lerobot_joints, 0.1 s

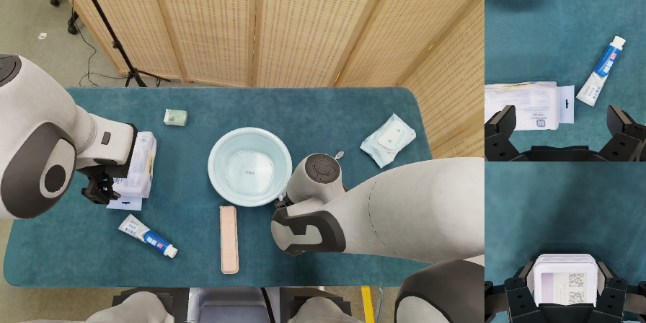R joints -14 6 22 -165 -13 171 130, 337 -182 22, 1 1 -100, -43 91 0, 56. L joints -1 -41 -1 -155 0 113 46, 325 242 297, -1 1 -100, -100 4 1, 85. Camera 151 -29 839, 37 1 -93, 3 -100 0
{"right_j1.pos": -14.4, "right_j2.pos": 6.1, "right_j3.pos": 22.1, "right_j4.pos": -165.3, "right_j5.pos": -13.3, "right_j6.pos": 171.4, "right_j7.pos": 130.5, "right_grip.pos": 66, "left_j1.pos": -0.7, "left_j2.pos": -41.1, "left_j3.pos": -1.1, "left_j4.pos": -154.5, "left_j5.pos": -0.3, "left_j6.pos": 113.0, "left_j7.pos": 45.9, "left_grip.pos": 100}

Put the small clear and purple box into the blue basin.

{"right_j1.pos": -14.1, "right_j2.pos": 6.4, "right_j3.pos": 21.5, "right_j4.pos": -165.0, "right_j5.pos": -14.2, "right_j6.pos": 170.7, "right_j7.pos": 130.6, "right_grip.pos": 24, "left_j1.pos": -0.7, "left_j2.pos": -41.1, "left_j3.pos": -1.1, "left_j4.pos": -154.5, "left_j5.pos": -0.3, "left_j6.pos": 113.0, "left_j7.pos": 45.9, "left_grip.pos": 100}
